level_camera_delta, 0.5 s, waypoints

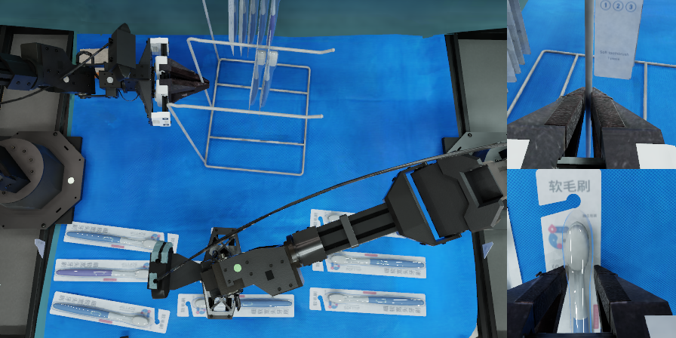R -56 755 -18, -13 99 1, 4 0 100, 19. L -85 633 316, 98 17 7, 7 2 -100, 2. Camera 768, 1 97 24, 100 -1 0

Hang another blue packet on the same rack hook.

R558358594506503546487 L500500500500500500498
